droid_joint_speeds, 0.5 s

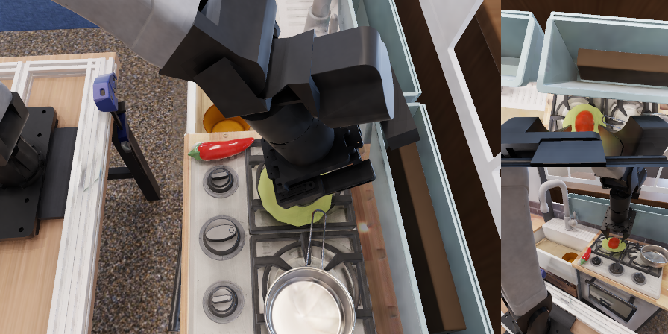R joints -12 100 68 -31 -8 -15, 371 -67 55, 46 4 -89, 9 -100 0, 54. Camera 299 -272 506, 3 45 -89, 100 -7 0

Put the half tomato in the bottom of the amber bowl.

[0.00, -0.01, -0.02, 0.02, 0.00, 0.00, 0.28]
